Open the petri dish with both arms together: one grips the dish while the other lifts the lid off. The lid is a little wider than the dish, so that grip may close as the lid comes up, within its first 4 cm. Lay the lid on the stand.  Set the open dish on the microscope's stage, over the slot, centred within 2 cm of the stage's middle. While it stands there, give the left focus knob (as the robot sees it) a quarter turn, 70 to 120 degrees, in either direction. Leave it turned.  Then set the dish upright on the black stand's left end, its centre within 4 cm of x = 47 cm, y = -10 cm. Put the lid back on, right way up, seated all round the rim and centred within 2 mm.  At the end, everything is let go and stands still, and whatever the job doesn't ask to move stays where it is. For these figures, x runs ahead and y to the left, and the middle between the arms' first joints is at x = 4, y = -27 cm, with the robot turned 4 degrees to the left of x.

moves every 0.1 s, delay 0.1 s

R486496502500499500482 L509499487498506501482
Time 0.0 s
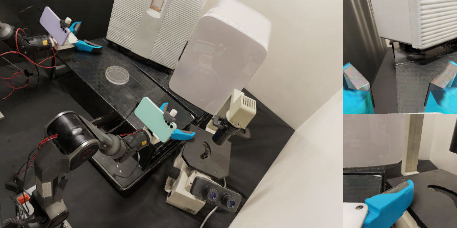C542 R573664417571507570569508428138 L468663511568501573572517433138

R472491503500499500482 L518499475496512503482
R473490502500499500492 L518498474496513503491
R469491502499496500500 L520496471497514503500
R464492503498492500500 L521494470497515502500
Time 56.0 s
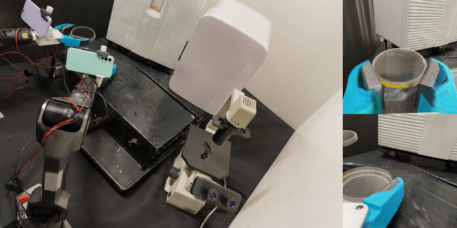C542 R484666472504520598600501496100 L459654493570507571571499429089

R483505509499496500500 L498495501
R483503508500497500500 L498496501
R485502506500497500500 L498496501
R487502506 L498496500
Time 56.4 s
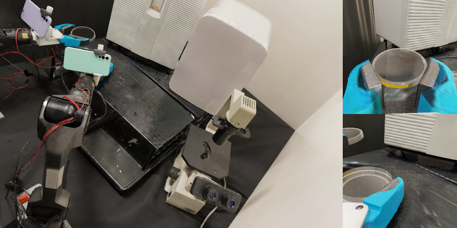C542 R480669474501521598600500499100 L459654493570507571571499429089

R490500505 L498496500
R489499505501498500500 L499496500
R489499505 L498496500
R491498504 L498496501
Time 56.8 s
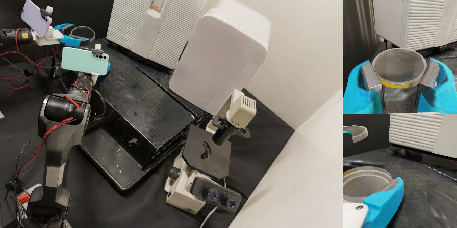C542 R478670476499521598600500501100 L459654493570507571571499429089

R493498503 L498496501
R495498501 L498496501
R496498501 L498495501
R497498500 L498496501
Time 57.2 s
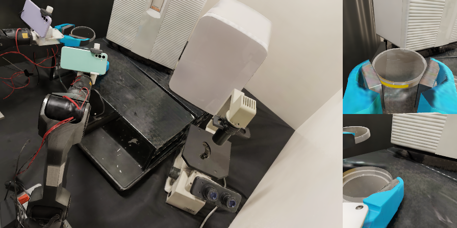C542 R477670476499521598600500501100 L459654493570507571571499429089

R497497500 L498496501
R497498500 L498495501
R497498500 L498496501
R497498500 L498496501
R497498500 L498496501
R497498500 L498496501
R497498500 L498495501
R498498500 L498496501
R499498500 L498496501
R500498500 L498496501
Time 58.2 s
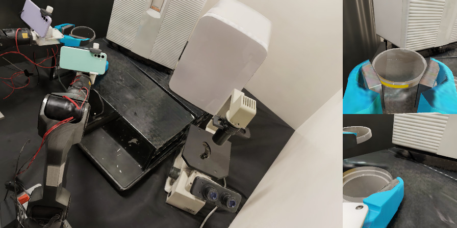C542 R476670476498521598600500501100 L459654493570507571571499429089

R500498500 L498496501
R500498501 L498496500
R500498500 L499497500
L499497500
L499497501
L498497501
L498497501
L499497501
L499497500
L499497500
L499497501
R500499500500499500514 L498497501
R500499500500499500507 L498497501
L499497500
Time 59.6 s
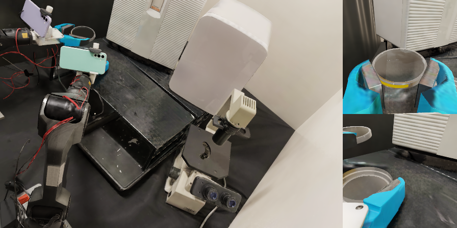C542 R476670477498521598600500502109 L459653493570507571571500429089

L499497500
L499497500
L499497501
L499497501
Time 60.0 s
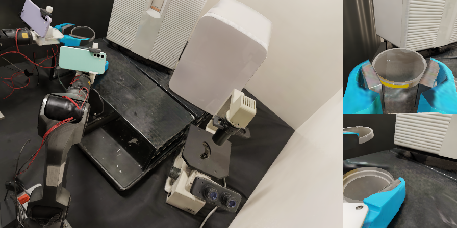C542 R475670477497521598600500503107 L459653493570507571571500429089

R502496485 L499497500
R502493471 L499497500
R502495471 L499497501
R506497469499501500500 L499497500
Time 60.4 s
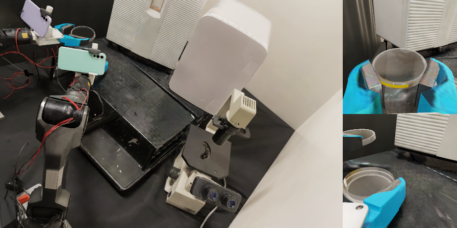C542 R476667472497520598600500503107 L459653493570507571571500429089

R509497465498501500500 L499497500501501499500
R511497465 L499497500
R514498464497500500500 L504498494501503499500
R517501462495500500500 L508499488501505499500
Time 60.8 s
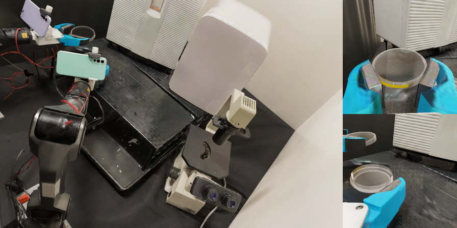C542 R479663460498520598600500502107 L459653492571507570570499429089

R520502459494500500500 L510500484501507499500
R514504469495500500500 L508499487501506499500
R514505470495500500500 L512499482501508499500
R516505466495501499500 L514499478501510499500
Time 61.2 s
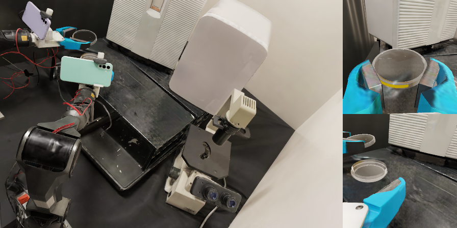C542 R484660449498523597600500502107 L462655488576507565565499424089

R518504464495501500500 L515499476501510499500
R512506476496501500500 L517500474501510499500
R505509488496500500500 L516500475501509499500
R502510495497500500500 L515500477501508499500
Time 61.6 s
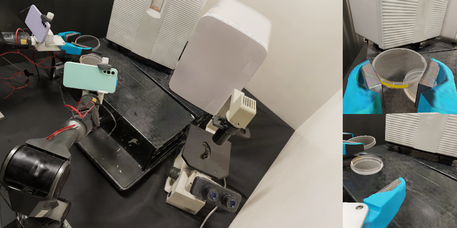C542 R488659441498524597600500502107 L467656482581507558558499419089

R503509496 L513502480500506499500
R503508497 L511503483500504499500
R502508497 L509503487
R502507497 L506503491
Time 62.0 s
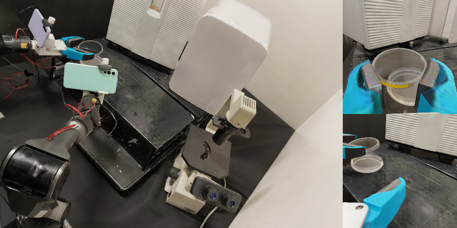C542 R488659441498525597600500503107 L471657475585507552552499415089

R502507498 L504503494
R501507498 L503503495
R501507498 L504503495
R501507498 L504504494
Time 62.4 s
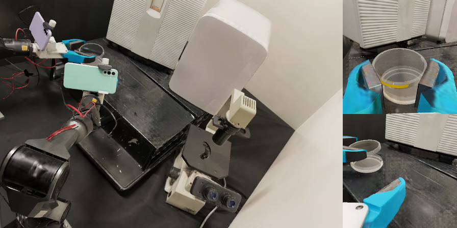C542 R489659441498526597600499503107 L473658473585507552552499415089

R501507498 L503503495
R501507498 L502502498
R501506498
R501505498
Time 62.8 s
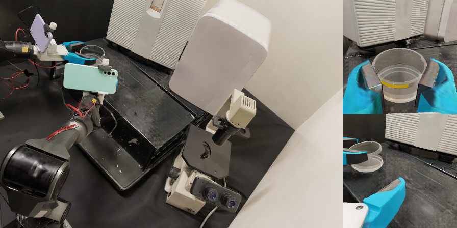C542 R489660441498526597600500502107 L473658472585507552553499415089

R501505498
R501505498
R501505498
R501504498
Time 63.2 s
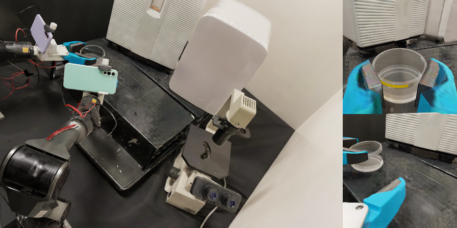C542 R488660440498526597600500503107 L474658472585506552552499415089

R501504499
R501504499
R501504499
R501504499
R501504499
R501504499
R501504499
R501504498
R501504499
R501504499
R501504499
R501504499
R501504499
R501504499
R501504499
R501504499
R501504499
R501503499
R500502499
